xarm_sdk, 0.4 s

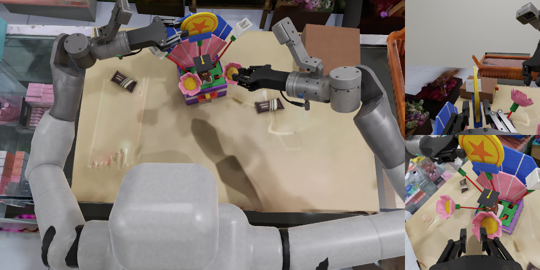R 404 -121 275, 39 77 -50, 72 -59 -36, 21. L 517 18 296, 26 -97 2, -97 -26 3, 22. Camera 2 -45 1040, 31 1 -95, 2 -100 -1
right.set_servo_cartesian([404.1, -120.9, 274.8, -144.5, -52.0, 21.3])
right.set_gripper_position(243)
left.set_servo_cartesian([516.6, 18.2, 296.1, 56.4, -88.0, 48.7])
left.set_gripper_position(260)

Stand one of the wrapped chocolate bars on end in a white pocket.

right.set_servo_cartesian([404.1, -120.9, 274.7, -144.4, -52.0, 21.1])
right.set_gripper_position(252)
left.set_servo_cartesian([513.9, 37.7, 302.3, 51.4, -88.0, 53.6])
left.set_gripper_position(271)
